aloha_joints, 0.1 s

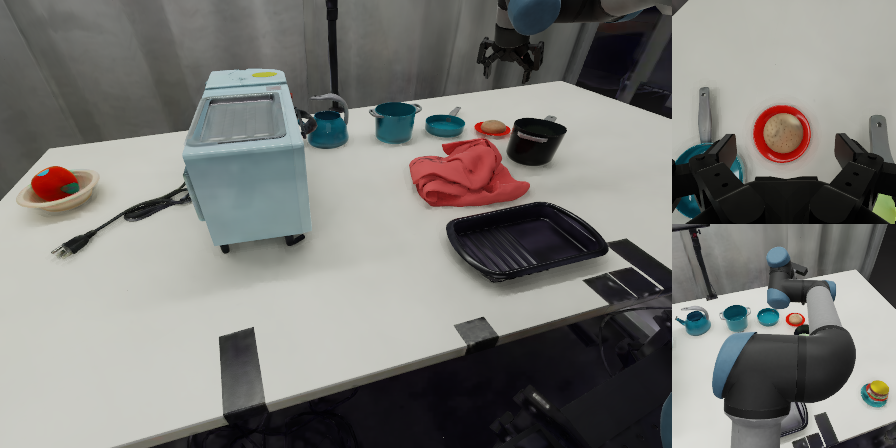R joints -210 -39 56 -129 -103 29, 804 -382 159, 20 -39 -90, -88 -47 0, 85. Camera 147 380 416, 72 -29 -63, -40 -92 -4
[-3.671, -0.689, 0.985, -2.259, -1.804, 0.506, 1.00]

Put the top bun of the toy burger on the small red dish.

[-3.668, -0.692, 0.991, -2.258, -1.806, 0.509, 1.00]
